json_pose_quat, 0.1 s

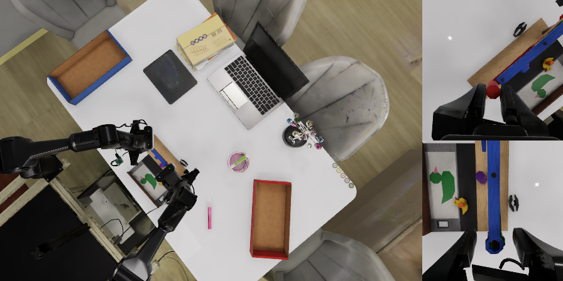R 397 -119 94, -1 26 -97, 100 5 0, 49. L 384 69 117, 19 -21 -96, -65 -76 4, 18. Camera 533 -142 1063, 6 7 -100, 77 -64 0
{"right": {"position": [0.397, -0.119, 0.094], "rotation": [0.093, -0.684, -0.718, -0.089], "gripper": 0.049}, "left": {"position": [0.384, 0.069, 0.117], "rotation": [0.067, 0.928, -0.342, 0.129], "gripper": 0.018}}

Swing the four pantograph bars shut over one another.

{"right": {"position": [0.395, -0.125, 0.086], "rotation": [0.094, -0.684, -0.719, -0.077]}, "left": {"position": [0.383, 0.071, 0.118], "rotation": [0.061, 0.928, -0.345, 0.126], "gripper": 0.000}}
